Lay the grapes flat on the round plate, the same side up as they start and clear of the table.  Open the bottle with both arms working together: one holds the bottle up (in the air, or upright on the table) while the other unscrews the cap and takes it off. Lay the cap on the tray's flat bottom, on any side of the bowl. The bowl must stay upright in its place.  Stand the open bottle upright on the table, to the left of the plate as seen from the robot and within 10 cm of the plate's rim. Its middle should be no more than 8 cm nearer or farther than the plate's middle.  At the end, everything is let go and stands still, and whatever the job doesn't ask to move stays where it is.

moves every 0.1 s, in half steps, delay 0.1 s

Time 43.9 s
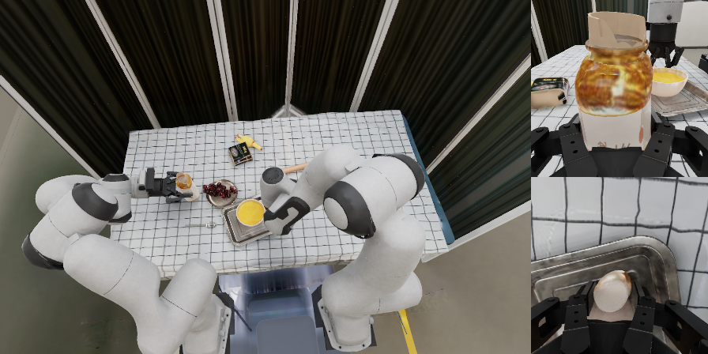C562 R502789358501600498509498400041e551636312 L419769382597523512512501401058e385660305

R498504502 L496532500
R498504502 L496528500
R500504502 L496522500
R500504500 L496518500498504504490
R502504496 L494516498498504504490
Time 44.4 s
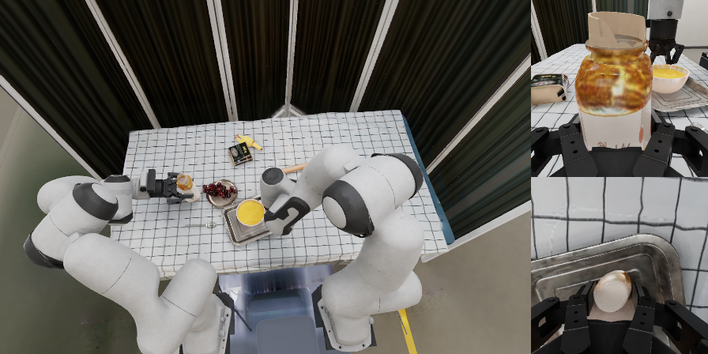C562 R501789359501600499509499400041e551636313 L419771382597523512512501401058e384662305

R502502496 L494514498498504506490
R502500494 L494514498498504506490
R502500496 L496512498
R502498496 L498508500
L498508500
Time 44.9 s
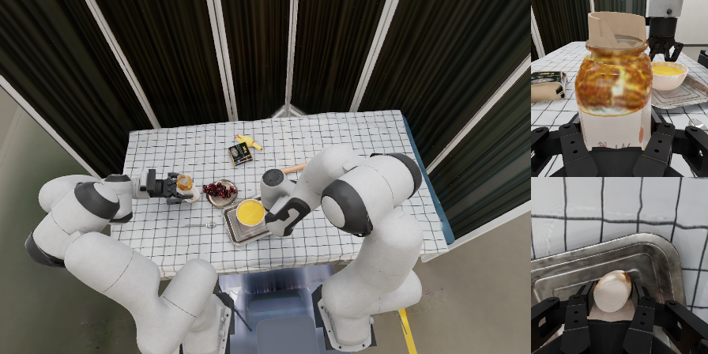C562 R501790358500600500509500400041e550636313 L419772382596525510510501401058e385662306

L498508498
R502496500 L498506498
R502496502 L498506498
R502496502 L498506498
R502496502 L498506498
R502496500 L498506498
R502496500 L498506498
L498506498
L498506498
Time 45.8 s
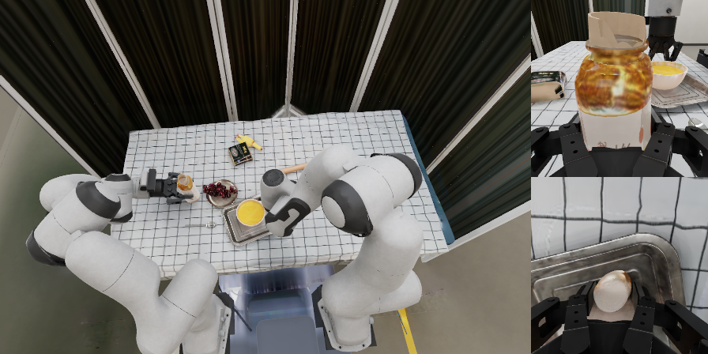C562 R501790358500600500509500400041e550636313 L419772382596525510510501400058e385662307

L498506498
L498506498
L498506498
L498506498
L498506498
L498506498
R500500500500500500517 L496506498498498500527
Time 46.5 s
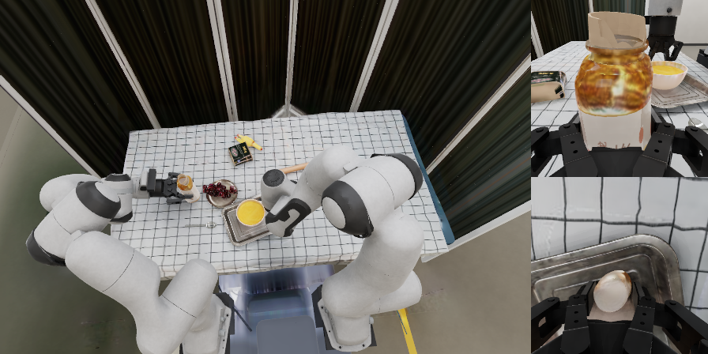C562 R502790358500600500509500400041e550636313 L419772382596525510510501400058e385662307

R500500500500500500517 L496506498498498500527
R500500500500500500517 L496506498498498500527
R500498500500500500511 L496504498500498500521
R500490502 L496502500500500500512
R500484500 L492498499
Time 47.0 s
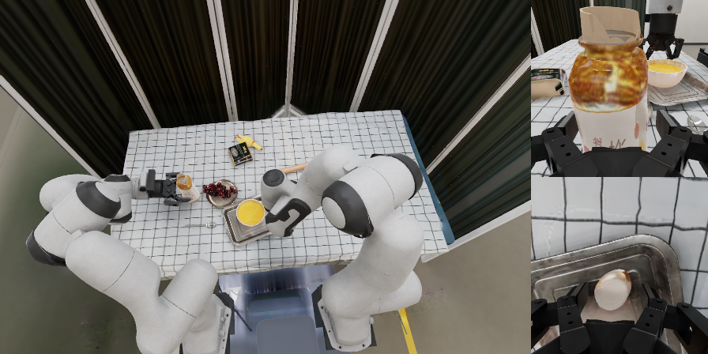C562 R502790358500600500509500400058e551636312 L418773382596526510510500401083e385662307

R500468500 L482498498
R500456498 L470496499
R504438496 L458492496
R508424497 L450488494
R510416497 L440480493499500494500
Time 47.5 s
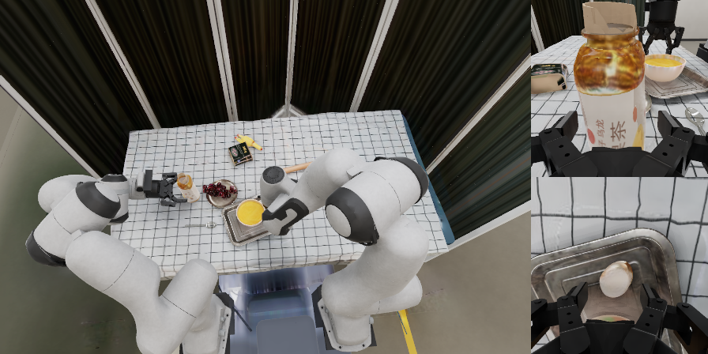C562 R500783359498600500507500400058e551633306 L413774382595528510510501401085e384663306

R512416495 L438476493499500492500
R513434493 L450476494499500492500
R513442493 L456470494499500492500
R511448491 L460462495499500494500
R509458493 L468456497499500494500
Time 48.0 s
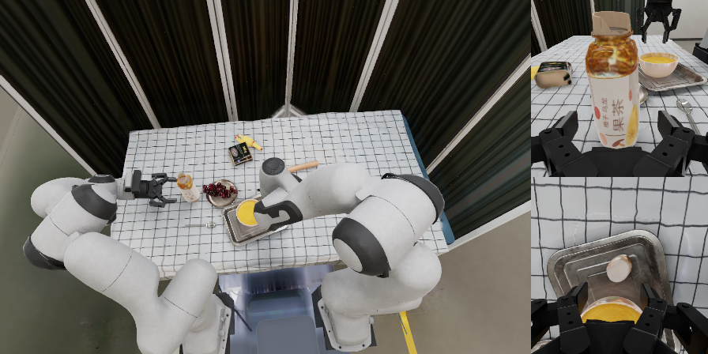C562 R501771359499600501507501400058e552628293 L404772381596528510510501401085e382664305

R505462492 L472452496499500494500
R503476492 L480456494499500494500
R501486492 L487460493
R501494490 L493466491
R499500490494496499500 L497472492
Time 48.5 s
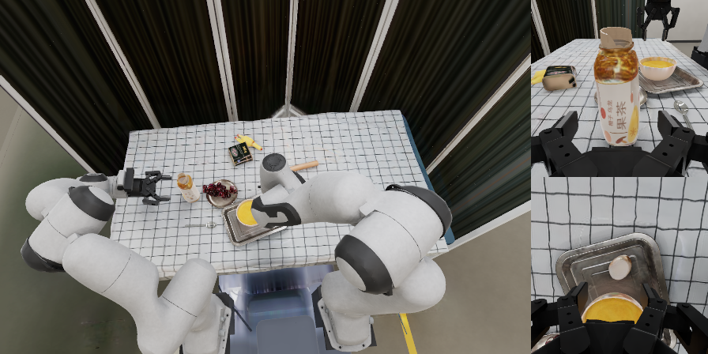C562 R502765360500600502507502400058e552627286 L399767381596527510510501401085e382664304

R499500490494496499500 L499474492
R497500492 L501476492
R496498496 L501476492
R496498500 L501476492
R498496502 L499480494
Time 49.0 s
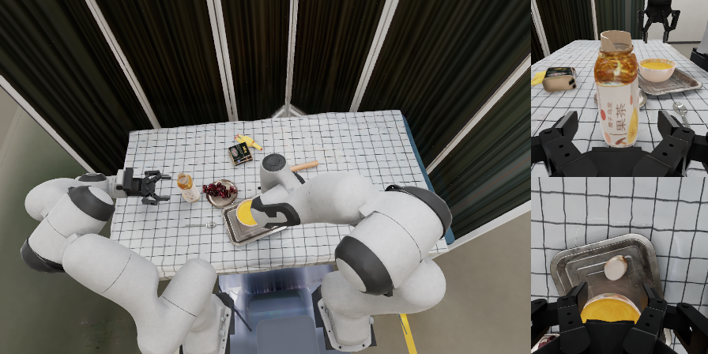C562 R502766358500600500509500400058e552627285 L399766381596526510510501401085e382664304

R498496504 L500484496
R498496506 L502492496
R498498504 L504496498
L506500499
L506502499
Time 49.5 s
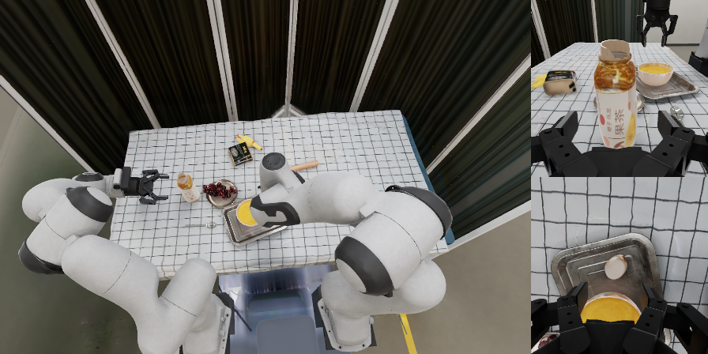C562 R502765358500600500509500400058e552627285 L398764380596525510510500401085e382663303

L504504498
L502504498
hold
hold
hold
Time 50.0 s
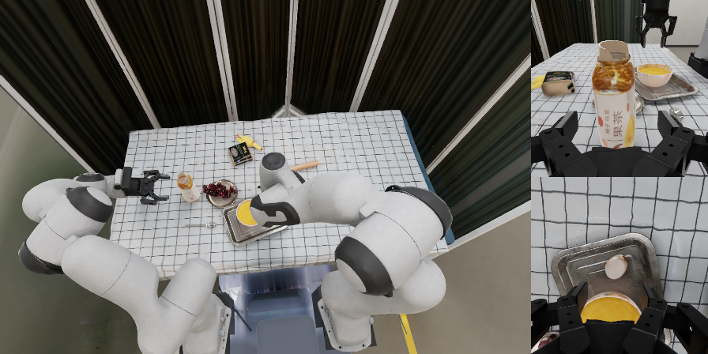C562 R502765358500600500509500400058e552627285 L399764380596525510510500401085e382663303

hold
hold
hold
hold
hold
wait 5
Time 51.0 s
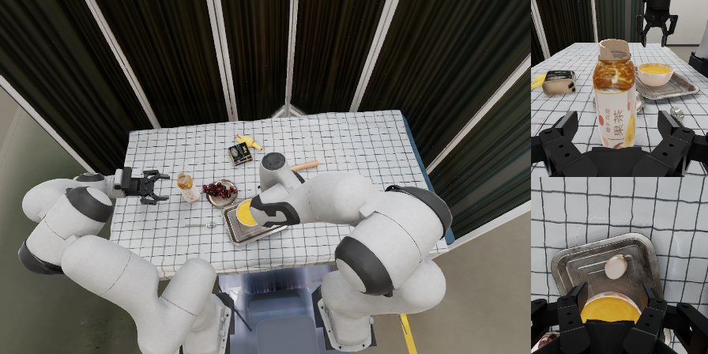C562 R502765358500600500509500400058e552627285 L399764380596525510510500401085e382663303

hold
hold
hold
hold
hold
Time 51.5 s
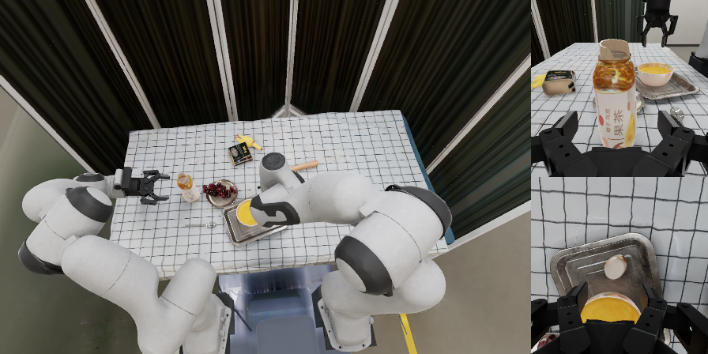C562 R502765358500600499509499400058e552627286 L399764380596525510510500401085e382663303

done
